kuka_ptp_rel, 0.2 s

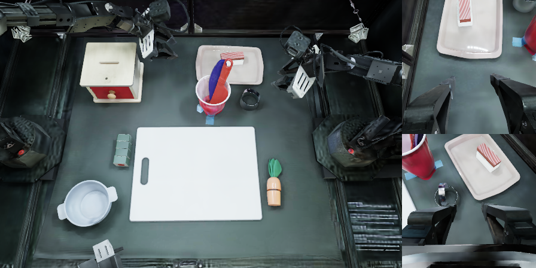R joints -51 -31 63 34 22 -46, 183 -258 107, 34 55 -77, 86 -51 1, 38. L joints 46 15 19 -62 31 87, 293 48 98, 8 -73 -68, -99 -11 1, 45. Camera -241 -26 766, 36 -1 -93, 0 -100 1

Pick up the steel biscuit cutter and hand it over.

R: PTP_REL {A1 -4.94, A2 -0.52, A3 1.43, A4 12.84, A5 6.59, A6 -22.51}
R: GRIP(39.1)
L: GRIP(45.9)
